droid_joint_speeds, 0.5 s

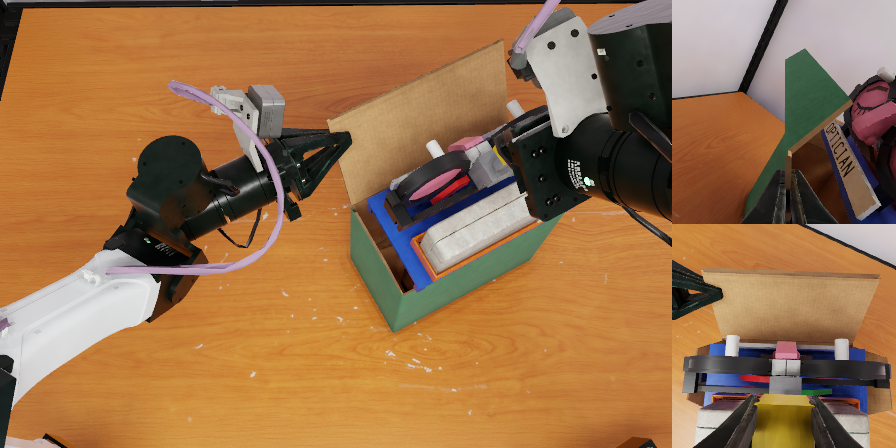R joints 29 81 112 -80 1 0, 275 -151 373, 58 31 -75, 48 -88 1, 26. L joints -29 89 45 45 32 -28, 349 2 247, 47 -88 0, -78 -42 46, 2. Camera -7 -6 850, 40 2 -92, 0 -100 -2

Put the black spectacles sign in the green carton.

[-0.01, 0.19, 0.18, -0.08, -0.01, 0.00, 1.00, 0.00, 0.00, 0.00, 0.00, 0.00, 0.00, 1.00]
